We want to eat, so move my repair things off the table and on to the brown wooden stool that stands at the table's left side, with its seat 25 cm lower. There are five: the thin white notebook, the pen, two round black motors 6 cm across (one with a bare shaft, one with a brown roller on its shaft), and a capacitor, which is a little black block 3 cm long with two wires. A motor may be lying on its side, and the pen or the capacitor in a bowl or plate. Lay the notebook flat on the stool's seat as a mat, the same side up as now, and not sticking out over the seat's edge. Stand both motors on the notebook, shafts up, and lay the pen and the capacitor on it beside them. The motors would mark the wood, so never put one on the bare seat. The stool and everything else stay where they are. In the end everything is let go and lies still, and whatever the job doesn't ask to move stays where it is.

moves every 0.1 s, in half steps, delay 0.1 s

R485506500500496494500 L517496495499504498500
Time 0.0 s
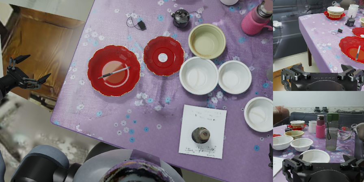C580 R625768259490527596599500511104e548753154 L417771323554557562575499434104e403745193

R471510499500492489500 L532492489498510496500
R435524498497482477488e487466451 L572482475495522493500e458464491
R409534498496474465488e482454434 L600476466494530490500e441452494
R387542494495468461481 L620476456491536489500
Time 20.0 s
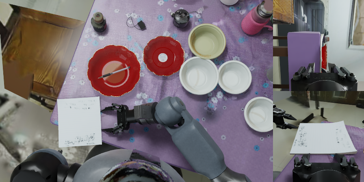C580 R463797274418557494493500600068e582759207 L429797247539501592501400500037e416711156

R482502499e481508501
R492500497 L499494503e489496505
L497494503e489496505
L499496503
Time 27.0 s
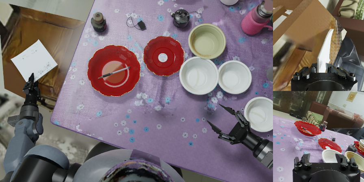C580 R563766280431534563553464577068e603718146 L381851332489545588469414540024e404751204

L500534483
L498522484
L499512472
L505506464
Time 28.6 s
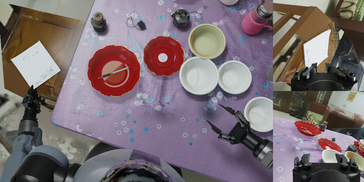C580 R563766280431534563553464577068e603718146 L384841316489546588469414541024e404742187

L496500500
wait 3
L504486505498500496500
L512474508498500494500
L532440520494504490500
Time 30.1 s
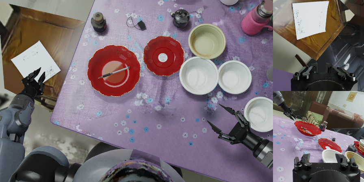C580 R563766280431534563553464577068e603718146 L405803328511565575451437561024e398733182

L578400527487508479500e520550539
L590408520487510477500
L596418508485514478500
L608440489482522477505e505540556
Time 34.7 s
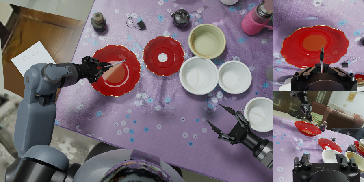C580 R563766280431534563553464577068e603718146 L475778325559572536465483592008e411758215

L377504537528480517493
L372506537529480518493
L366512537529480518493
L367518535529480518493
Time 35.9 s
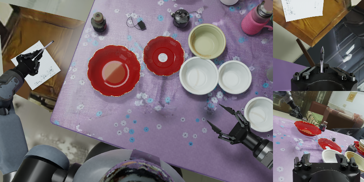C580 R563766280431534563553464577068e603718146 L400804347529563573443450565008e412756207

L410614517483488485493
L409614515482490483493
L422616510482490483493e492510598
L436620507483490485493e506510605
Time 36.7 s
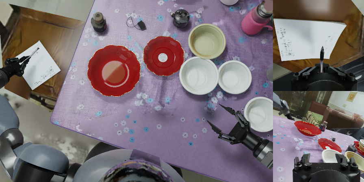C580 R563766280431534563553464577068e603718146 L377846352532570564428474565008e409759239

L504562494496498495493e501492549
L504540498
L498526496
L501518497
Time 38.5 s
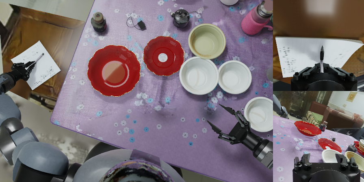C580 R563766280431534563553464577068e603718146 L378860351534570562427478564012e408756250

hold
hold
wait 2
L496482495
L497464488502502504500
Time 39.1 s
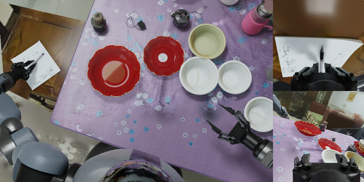C580 R563766280431534563553464577068e603718146 L378859351534570562427478565017e408757249

L501444487506506509500
L507432491507510512500
L527424498513520523500
L546422503522530532500
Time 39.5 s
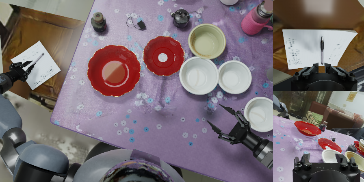C580 R563766280431534563553464577068e603718146 L380849348533571562432472568017e412760238

L563422500523536536505
L564418502521536537505
L562414505524534538505
L566416503523536536500
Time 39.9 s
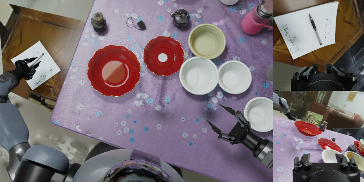C580 R563766280431534563553464577068e603718146 L391834348530570565460448575021e416761223

L568418498523536536500e468474427
L566416503523536536500e448462430
L567424494520536537505
L569420500521536537505
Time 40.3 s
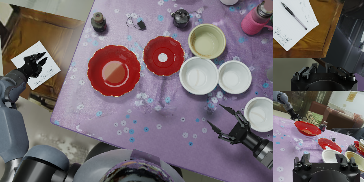C580 R563766280431534563553464577068e603718146 L404818348529567568495430571023e411757210

L571418499522536534506e447456459
L571418499522536534500e427444465
L568424496521538537500
L574426496521536535500
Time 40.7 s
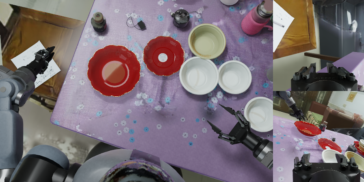C580 R563766280431534563553464577068e603718146 L417802348529564571531424556029e401749203

L575430498521536535500e438450497
L578434501522536534500e426442509
L576446501521536537506
L581452502521536535506
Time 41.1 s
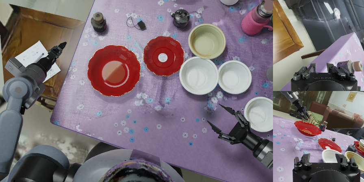C580 R563766280431534563553464577068e603718146 L431789348530561573563429533030e390740204

L581456508522538532507e448462543
L579464509521538530500e442456554
L574476507520540528500
L572482507519542527500
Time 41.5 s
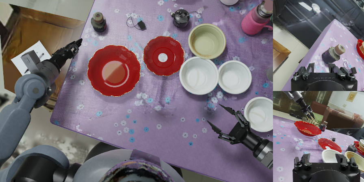C580 R563766280431534563553464577068e603718146 L447781350536558574583444503038e380732212

L567488510521542526500
L565492512521542526500
L566500514519540525505e468462582
L567500516521540526505e473464589
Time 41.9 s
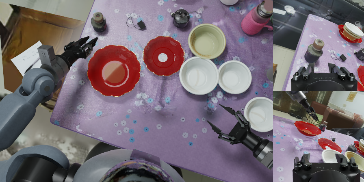C580 R563766280431534563553464577068e603718146 L461779352547554570588463469038e374727225

L567506516521542526505
L570510517521542524500
L567512522521542526500
L569516522519540527500
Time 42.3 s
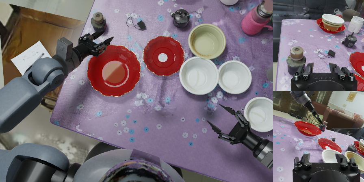C580 R563766280431534563553464577068e603718146 L476780354557553562578487439044e371722242

L565514523519538525500
L565512521518536523500
L544510517512526514500
L529506512507516508500
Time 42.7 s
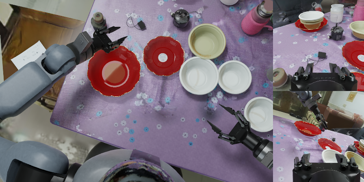C580 R563766280431534563553464577068e603718146 L489783358563556553559509420044e376725255

L511504506504506505500
L507500501
hold
hold
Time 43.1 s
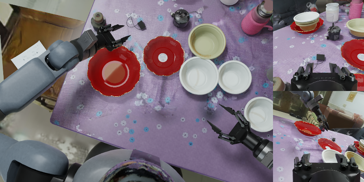C580 R563766280431534563553464577068e603718146 L491783359564557552555513418044e378727258

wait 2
L509512507
L519522516
L535536529
L543544541
L538542536
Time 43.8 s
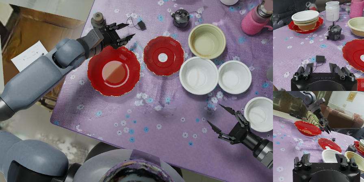C580 R563766280431534563553464577068e603718146 L497788363565556552555513417044e383732261

L528534532
L520522522
L515516516e515502520
L510512513e509498518
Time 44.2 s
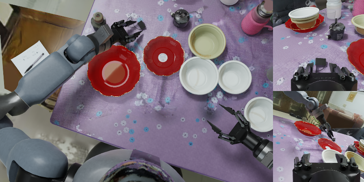C580 R563766280431534563553464577068e603718146 L503794368564557551555513417044e391738265

L509510511
L508506510
L507506506
L502502504498500501460
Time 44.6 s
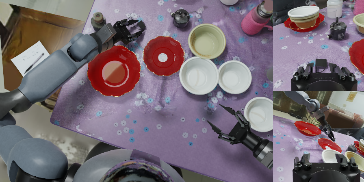C580 R563766280431534563553464577068e603718146 L505796370564557552555513417044e392738268

L502502499498500501460
L502500499499500498468
L502500499499500498470
L500502500500500500470
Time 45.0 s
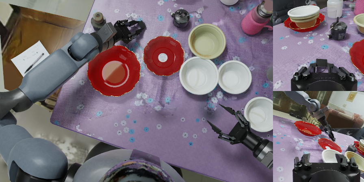C580 R563766280431534563553464577068e603718146 L505796370564557551555512417031e393738268

L500500500500500500470
L500484500
L500468500
L499430503
L500404504
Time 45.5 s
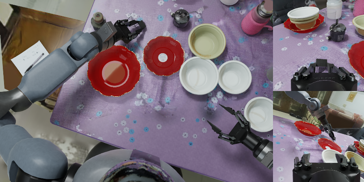C580 R563766280431534563553464577068e603718146 L505793370564558551555512417031e392737269

L502412506e479466517
L503438503e483470516
L499476498
L501492497
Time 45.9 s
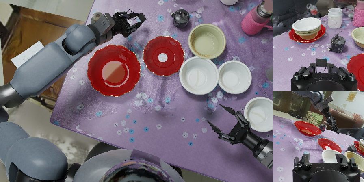C580 R563766280431534563553464577068e603718146 L505778370564557551555512417031e389732271

hold
hold
L486496508502500499490
L472490516503502497490
L438478538506506493490
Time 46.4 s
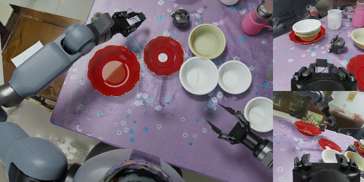C580 R563766280431534563553464577068e603718146 L504778371565556551554512417031e387730271

L410468556510506492490
L386464570513504490490
L385464568513508488490
L372478563513508490490
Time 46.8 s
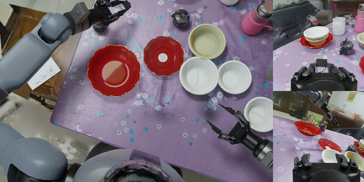C580 R563766280431534563553464577068e603718146 L488770380573547550549515414031e381723269

L365484561515506490490
L362504543510500492490
L358518534506492493490e492506480
L363536513501480497490e481502458
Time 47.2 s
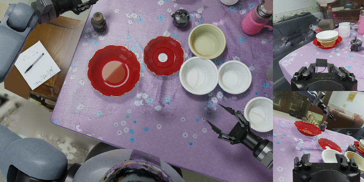C580 R563766280431534563553464577068e603718146 L463767390578537551547519414031e377718267

L369552497496470500490
L385568471492468501490
L396572462492468501490
L406582450491472504490
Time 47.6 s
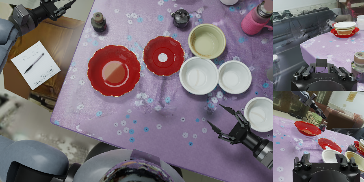C580 R563766280431534563553464577068e603718146 L435780388564538567567516427031e371715256

L408582449491472504490
L408582449491472504490e487494451
L410582448492472501490e493506451
L408580449492470501490
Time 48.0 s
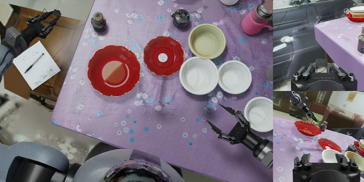C580 R563766280431534563553464577068e603718146 L418795379550544575578514439031e367712248

L404584450492470501490
L405582452493470503490
L402584449491470504490
L404580450493470503490e513538458
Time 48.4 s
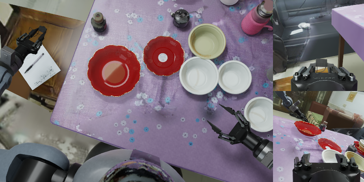C580 R563766280431534563553464577068e603718146 L399812369532549581589512457031e368715241

L401582454493468503490e519548458
L421588461492470501490
L437586474494472502490
L466600486494474502490
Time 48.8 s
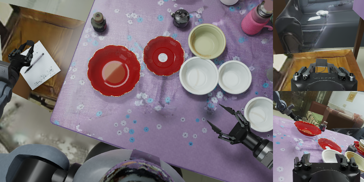C580 R563766280431534563553464577068e603718146 L382829361514553583596512476031e372725234

L481618490492476501490
L491598499496484500490
L488574503498488501490e554560517
L488546503499494503490e539540512
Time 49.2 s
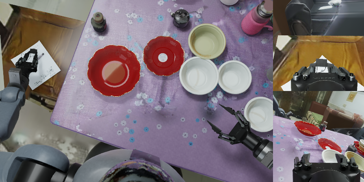C580 R563766280431534563553464577068e603718146 L380850359503557582599511489031e382739236

L494532500
L488516503
L494514502
L500508500
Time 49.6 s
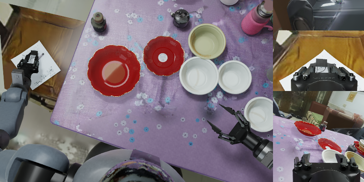C580 R563766280431534563553464577068e603718146 L378856360501557582599512491031e388744238

hold
hold
hold
L500500500500498500514
L500500500500498500509
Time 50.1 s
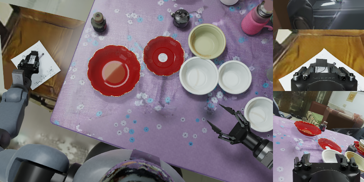C580 R563766280431534563553464577068e603718146 L378856360500557582599512491031e388745239

L502500499500500500507
hold
hold
hold
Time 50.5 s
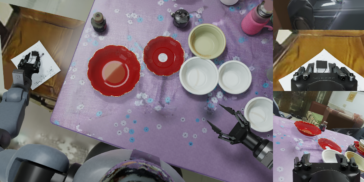C580 R563766280431534563553464577068e603718146 L378856360500557582599512491039e387744238

L501486491
L501472487501502497500
L513444484503508497500
L526422485503512497500
L556410499506524493510
